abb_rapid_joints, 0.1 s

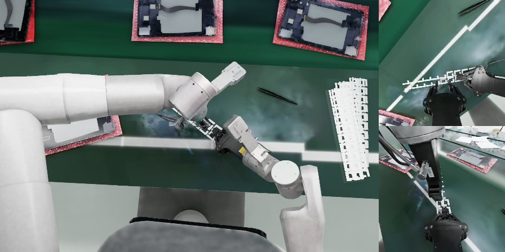R joints -27 10 -9 -122 -18 31 43, 319 -58 13, 54 61 -58, 75 -66 -1, 0. L joints -82 21 100 -97 -146 49 63, 348 -4 34, 8 -8 -99, -67 -74 1, 33. Camera 142 11 848, 22 1 -97, 5 -100 0
T_ROB_R: MoveAbsJ [-27.2,9.7,-9.2,-121.7,-17.9,30.6,43.0], vmax, fine, tool0;
T_ROB_R: g_MoveTo 0.0;
T_ROB_L: MoveAbsJ [-81.6,20.7,100.4,-97.3,-146.1,49.0,62.6], vmax, fine, tool0;
T_ROB_L: g_MoveTo 33.2;

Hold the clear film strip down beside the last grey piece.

T_ROB_L: MoveAbsJ [-82.9,18.3,102.1,-95.1,-147.7,48.7,62.1], vmax, fine, tool0;
T_ROB_L: g_MoveTo 34.1;
